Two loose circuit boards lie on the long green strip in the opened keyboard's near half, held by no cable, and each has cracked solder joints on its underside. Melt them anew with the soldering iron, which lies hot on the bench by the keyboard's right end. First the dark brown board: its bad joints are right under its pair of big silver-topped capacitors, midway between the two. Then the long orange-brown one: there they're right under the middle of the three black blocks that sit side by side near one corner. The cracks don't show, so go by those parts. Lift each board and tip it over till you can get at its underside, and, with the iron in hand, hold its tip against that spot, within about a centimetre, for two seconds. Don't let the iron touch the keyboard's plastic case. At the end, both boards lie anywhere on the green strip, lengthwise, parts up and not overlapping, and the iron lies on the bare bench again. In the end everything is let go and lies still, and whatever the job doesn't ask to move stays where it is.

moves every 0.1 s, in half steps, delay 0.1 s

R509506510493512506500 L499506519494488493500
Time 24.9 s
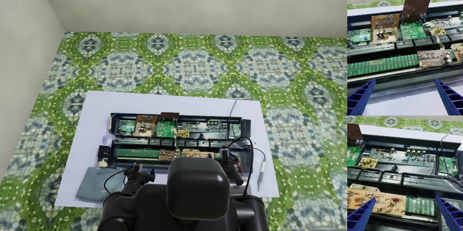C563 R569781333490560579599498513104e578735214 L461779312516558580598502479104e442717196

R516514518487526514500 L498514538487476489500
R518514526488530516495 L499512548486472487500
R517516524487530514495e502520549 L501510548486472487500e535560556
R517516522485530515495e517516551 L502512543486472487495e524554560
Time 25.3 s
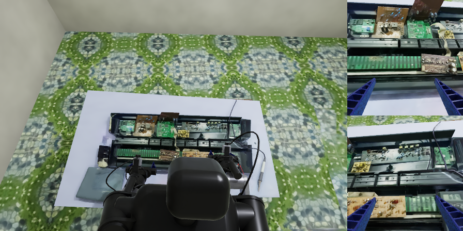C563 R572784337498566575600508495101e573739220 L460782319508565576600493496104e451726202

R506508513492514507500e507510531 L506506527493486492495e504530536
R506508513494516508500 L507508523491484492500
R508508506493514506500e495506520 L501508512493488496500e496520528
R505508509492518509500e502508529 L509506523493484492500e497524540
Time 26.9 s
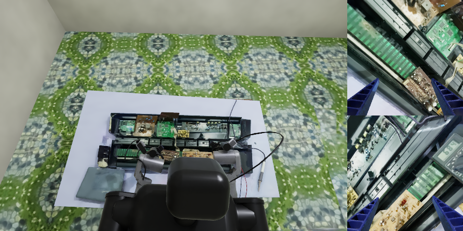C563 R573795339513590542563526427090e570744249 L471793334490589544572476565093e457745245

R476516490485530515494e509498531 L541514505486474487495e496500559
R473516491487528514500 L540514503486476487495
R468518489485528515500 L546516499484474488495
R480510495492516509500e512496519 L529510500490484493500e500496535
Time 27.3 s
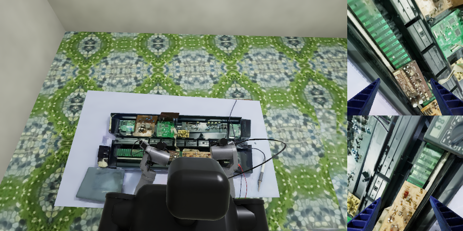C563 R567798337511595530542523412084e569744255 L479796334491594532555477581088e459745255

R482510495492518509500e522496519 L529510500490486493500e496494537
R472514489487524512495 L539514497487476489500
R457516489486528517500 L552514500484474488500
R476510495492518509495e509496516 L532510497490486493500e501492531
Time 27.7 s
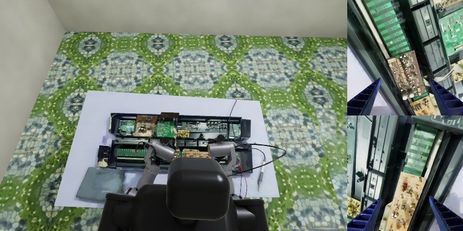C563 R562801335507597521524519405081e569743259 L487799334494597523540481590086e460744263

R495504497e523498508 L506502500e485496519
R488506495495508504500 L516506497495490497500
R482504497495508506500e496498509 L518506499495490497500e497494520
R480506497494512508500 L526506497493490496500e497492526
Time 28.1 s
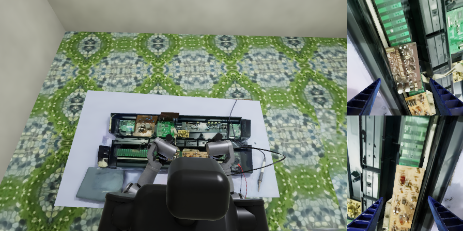C563 R558802334504598517515516403077e569743261 L492800334496598518532484593086e460743268

R480508495492514509500 L523508500493488496500
R484506496495510506500e518496511 L520504498494492495500
R487504498497508503500e528496511 L516504499494492495495
R489506497495508504500 L518506499494492495495e484492525
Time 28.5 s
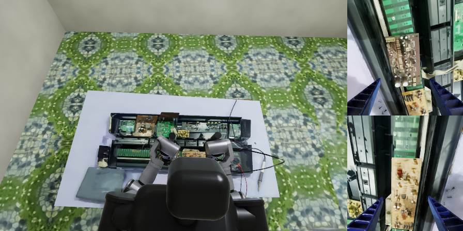C563 R555803334501599513506513401077e570742263 L496801333498599513525488596085e461741271

R482504497495508506500 L520506498494492495500e477490529
R489504497497506503500e519496509 L509504502498494501500
R491504498497506503500e531494512 L513502501498496499500
R496504499 L512502499497496497500e485492519
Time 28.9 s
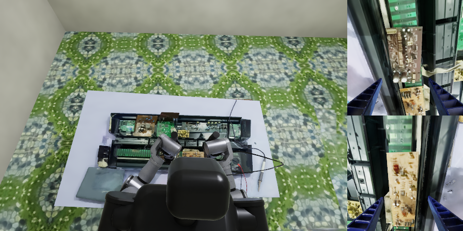C563 R552804333499599510500510401077e572742264 L499802333500599510519490598082e459740275

R491502498499504502500 L511502501497494497500e478490523
R491502498497506503500 L505504503
R491504498497506503500e531492514 L510504499498498499500
R494502500e534492511 L506502498
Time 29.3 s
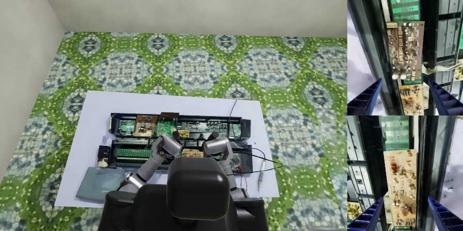C563 R551805333497600509496508400077e574741265 L502803333501600508516492598082e457739278

R504502499 Le487494512
Le486496510
L497500503
hold
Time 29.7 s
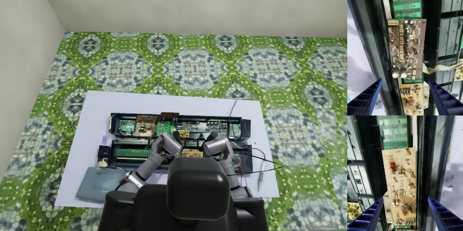C563 R551805332497600508496508400077e578740267 L502803333502600507515493599082e456738280

hold
hold
hold
R494518508499498498500 L500522506
R489534513499496496500 L501542510
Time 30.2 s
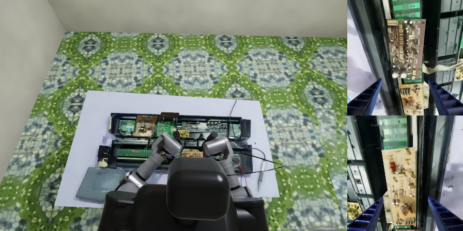C563 R550805333497600508496508400077e578740267 L502803333502600508515492599082e456738280

R487536514499496496500 L498544507500502500500
R493526510499498496500e517488524 L500532506e481488522
R495522506e529488521 L499526502e478486525
R503520503 L493522504
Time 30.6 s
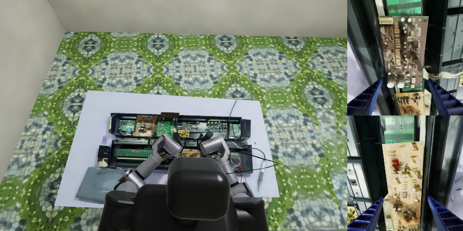C563 R548812335499600508497508400077e578739270 L503811335503600508516492598082e455737281

R500518500 L500520500
R501514502 L501516502
R501508502e517492510 L502508499e489490518
R500506500e520492511 L500508500e485488521
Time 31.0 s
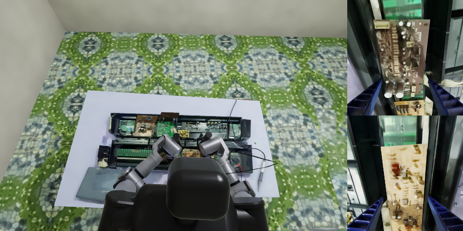C563 R548815335499600507497507400077e580738272 L503814335502600508516492598082e454736283

R505508503 L495510504
R499506502500498500487 L499506504501502502489
R501502502500500500487 L498502509501500502489
R499500502500500500492 L503498510500500500493e495488518
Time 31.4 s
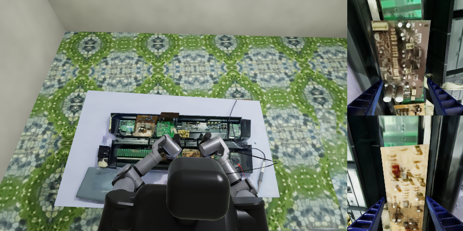C563 R548816336500600508498508400069e582737273 L502816336501600508516492598074e453735286

R499500502500500500460e510494507 L501498504500500500460e492490517
R499498502500500500460e510494507 L495500504501502502460
R504500501501498498460 L498500501500500500460
R500500500500500500460 L500500500500500500460
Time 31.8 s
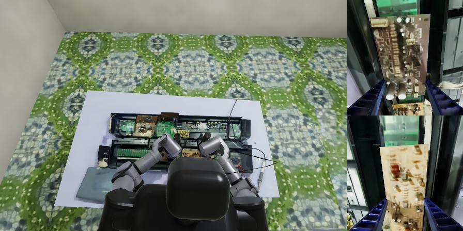C563 R548816336500600508498508400062e583736274 L502816337501600508516492598069e452733288

R498500499500500500460 L500500500500500500460
hold
hold
hold
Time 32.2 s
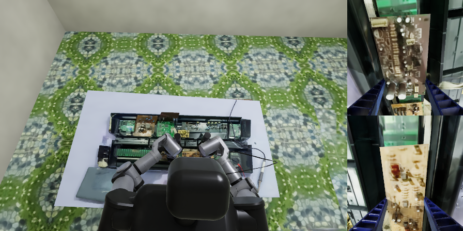C563 R548816336500600508498508400062e583736274 L502816337501600508516492598069e452733288

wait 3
R496482501 L498478501
R494464502 L498454501
R478464504 L476450503
R466474504 L453460503
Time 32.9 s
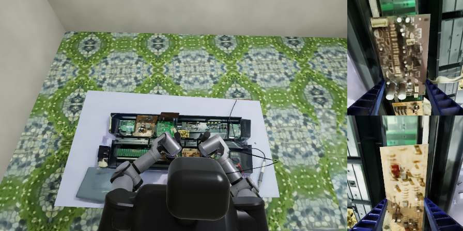C563 R547812336501600508498508400062e583736275 L501810337501600508517492598069e450733288

R454486501501502502490 L432474503
R451492502e488492522 L432480501
R469496501e500488523 L454490501
R476500503 L458492500
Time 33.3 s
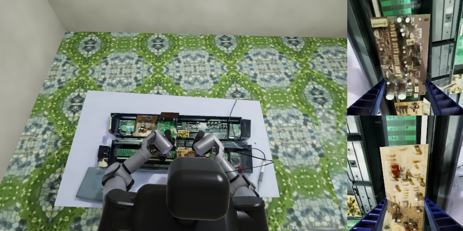C563 R539809336499600508497508400062e580735277 L489805337501600508516492598069e439731287

R471504500 L454488499e457486496
R466504499 L449490502e458484498
R471508500 L478494502
R471512500e489490520
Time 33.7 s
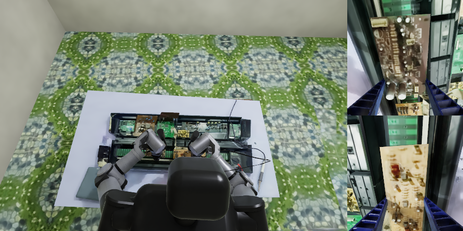C563 R533809337500600508497508400062e577735280 L481803337501600508516492598069e433730286

R477508500e498488521
R490510501
R490514501
R487514499
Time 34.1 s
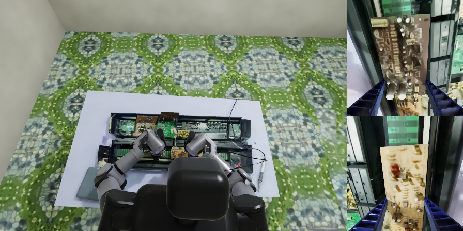C563 R529811337500600508497508400062e576733283 L481803337501600508516492598069e432729286

R494508500
R498508499e508490512
R499510498e510490514 Le493492506
R504512501 Le492492509
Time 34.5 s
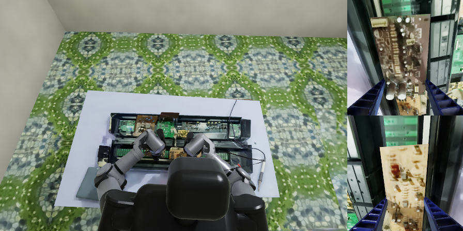C563 R528813337499600508497508400062e576733284 L481803337502600508516492598069e432729286

R500510500
R499508498
R498506499
R499506498498502501514e505494509
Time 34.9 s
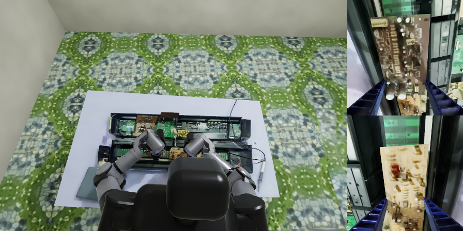C563 R528815337500600508497508400062e576732284 L480803337501600508516492598069e431729286

R499504498498502501514e505494509
R502500501499500498512
hold
hold
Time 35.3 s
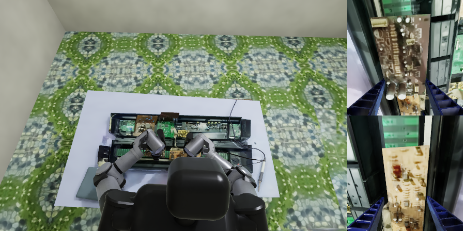C563 R528815337500600508496508400074e577731286 L481803337501600508516492598069e431728286

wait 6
R504454499
R506406498500498500500
R526416503502490501500
R549452498502482499500
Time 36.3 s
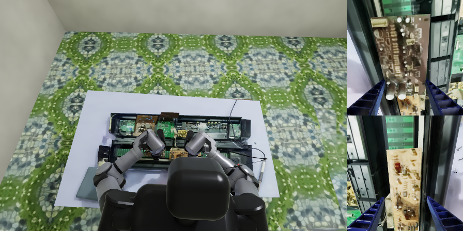C563 R530805336501600507498507400074e580730286 L481803337501600508516492598069e431728286

R568472491499482498500
R566480489499482498494
R570488490499480498494
R569494488499480498500
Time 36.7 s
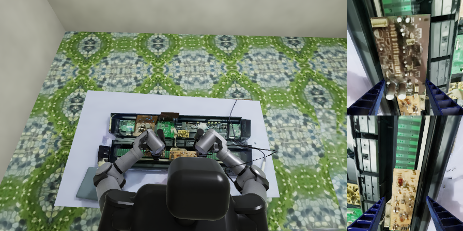C563 R543799335501600507512506401071e591727285 L481803337501600508516492598069e431728286

R546496495499488498500
R546496493499488498500
R558494492499482498500
R574494489499482498500e558470483
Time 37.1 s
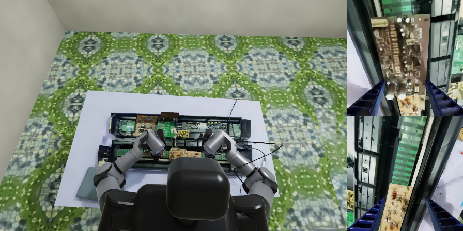C563 R554798333502600506524506403069e600724282 L481803337501600508516492598069e431728286

R543494492500488500500e539476491
R548496492499488498492
R557496488499482498492
R576494489499480496500
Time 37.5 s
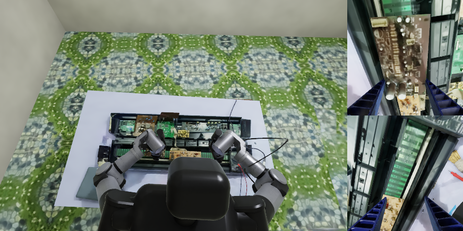C563 R566797331503600506535505406064e608719280 L481803337501600508516492598069e431728286

R545494491499486498500
R546494493499488498500
R557494490499482498500
R576494490499482496500
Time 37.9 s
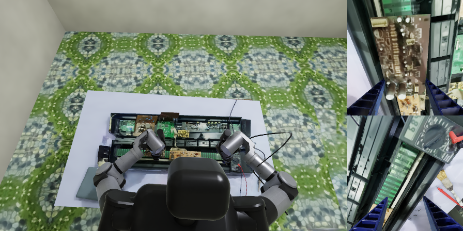C563 R577796329504600506546503412062e615715276 L481803337501600508516492598069e431728286

R546496493499488498500
R548496492499490498492
R559496489499482498492
R576494489499482496500
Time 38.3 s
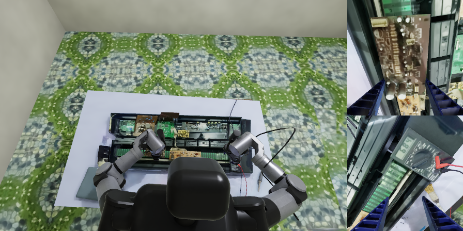C563 R589795328505600506557502418056e621710272 L481803337501600508516492598069e431728286

R548496492499490498500e513490482
R549498490499488498500e513492480
R558500485498482499500
R575498485499482496500
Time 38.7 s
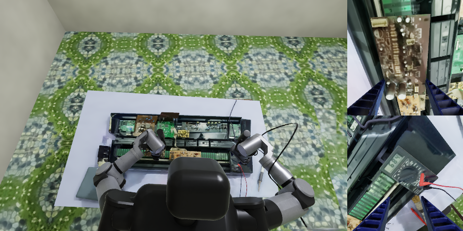C563 R601794326506600506566500425054e625706268 L481803337501600508516492598069e431728286

R549498490499488498500
R547502484499488498493
R557504480499482498493
R573506473499482496500
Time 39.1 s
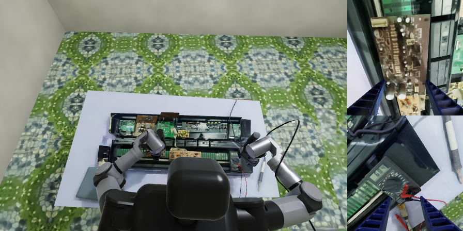C563 R612795323507600507575499434050e628702264 L481803337501600508516492598069e431728286

R547504482499488498500
R546508478499488496500
R553512474499482498500
R567516464497480497500
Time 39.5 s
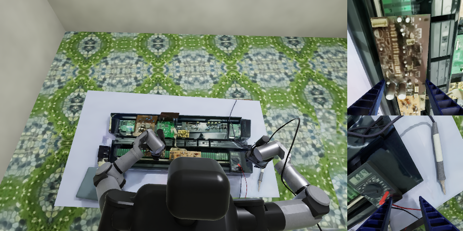C563 R623796319508599507582497443048e631698260 L481803337501600508516492598069e431728286

R545510477499488496500
R540512474499490498500
R548518465499482498500
R556522457497482497500e504498472
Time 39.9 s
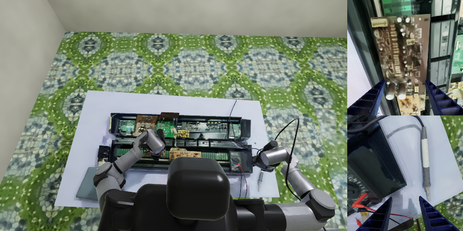C563 R633799313509599508589495454048e632695256 L481803337501600508516492598069e431728286

R537514471497490497500e502502479
R531512478499492498500
R530512481502488499500
R531512477499492498500
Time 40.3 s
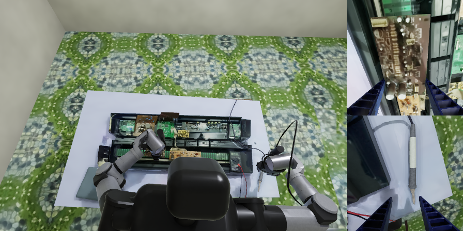C563 R641802307510599508593493463048e633695252 L481803337501600508516492598069e431728286

R524508483499494498500
R519506486499494498500
R515506487
R512504490500496500500
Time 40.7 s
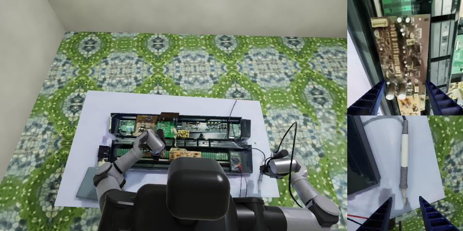C563 R645804304511599508594492468048e633694250 L481803337501600508516492598069e431728286

R510504491
R512504490500496500500
R512504490
R510502491499498498500
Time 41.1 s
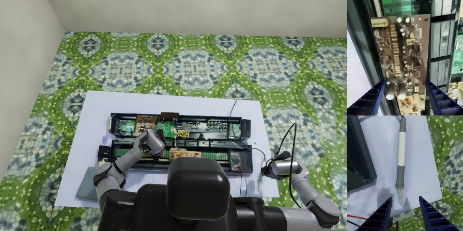C563 R647805302511599508595492471048e633694249 L481803337501600508516492598069e431728286

R507500496
hold
hold
hold
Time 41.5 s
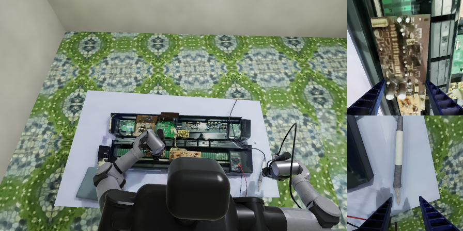C563 R648805302512599508595491471048e633695250 L481803337501600508516492598069e431728286

R498526513499506502500
R495554526499514504500
R492554531500514506500
R501546525501512504500
R502542520501510502500
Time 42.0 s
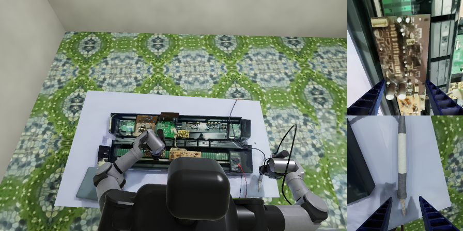C563 R647814306509599507593494464048e629704254 L481803337501600508516492598069e431728286

R499538513499508502500
R501528512
R502524508
R500520506
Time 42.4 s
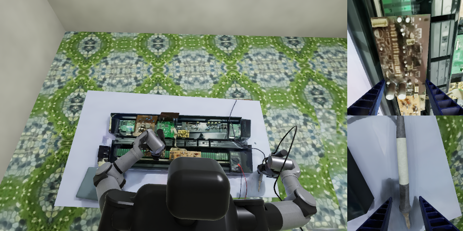C563 R648822308508599506592495460048e625710259 L481803337501600508516492598069e431728286

R501516504
R501514504
R501512502
R501512504
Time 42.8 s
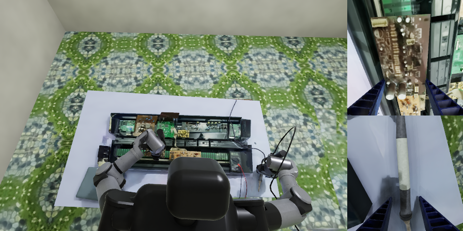C563 R648825309508600506591495460048e623713262 L481803337501600508516492598069e431728286

R501508504
R501506502
R501508502
R499506502500500500460
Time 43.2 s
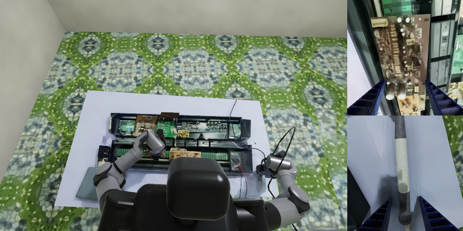C563 R648827309508599506591495460048e622714263 L481803337501600508516492598069e431728286

R497502505502502499460
R499500502502502499466
R498500501500500500474
R500500500500498500474
